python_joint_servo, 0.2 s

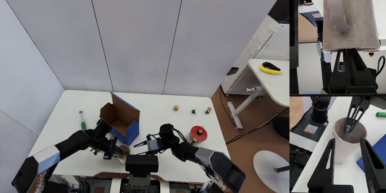R joints 46 97 -45 -26 53 -36, 161 25 156, -20 94 -27, 94 26 22, 36. L joints -35 85 -56 35 -36 -124, 158 106 117, -7 -70 -71, 99 -14 3, 5. Camera -45 -3 853, 62 1 -78, 5 -100 3
right.servo_j([0.807, 1.689, -0.789, -0.450, 0.928, -0.625])
right.gripper.move(0.036)
left.servo_j([-0.606, 1.475, -0.975, 0.612, -0.631, -2.166])
left.gripper.move(0.005)

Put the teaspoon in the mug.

left.servo_j([-0.602, 1.461, -0.950, 0.558, -0.645, -2.155])
left.gripper.move(0.000)
